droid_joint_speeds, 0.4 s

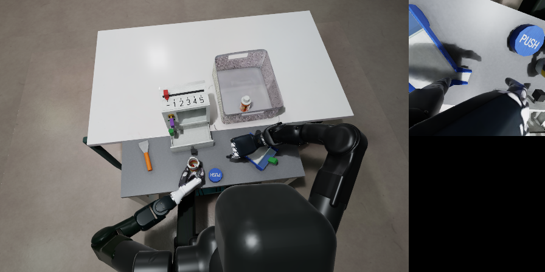R joints -103 -43 129 -4 -35 -19 -33, 390 -88 95, 7 17 -98, -31 94 14, 77, tips -15 64 176, -16 154 183, -23 96 122, -42 99 120, -60 102 115. L joints -15 40 -59 -19 150 9 -1, 363 100 36, 98 -10 -15, -10 -99 -1, 44, tips -4 91 170, -6 152 180, 4 105 117, 24 109 118, 42 111 116. Camera 63 58 1043, 40 -1 -91, -8 -100 -2

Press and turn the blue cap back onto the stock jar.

[-0.05, 0.27, 0.18, 0.00, -0.39, 0.11, -0.28, 0.15, 0.000, 0.000, 0.000, 0.000, 0.000, 0.000, 0.000, 0.000, 0.000, 0.000, 0.000, 0.000, 0.000, 0.000, 0.000, 0.00, 0.00, 0.00, 0.00, 0.00, 0.00, 0.00, 1.00, 0.000, 0.000, 0.000, 0.000, 0.000, 0.000, 0.000, 0.000, 0.000, 0.000, 0.000, 0.000, 0.000, 0.000, 0.000]
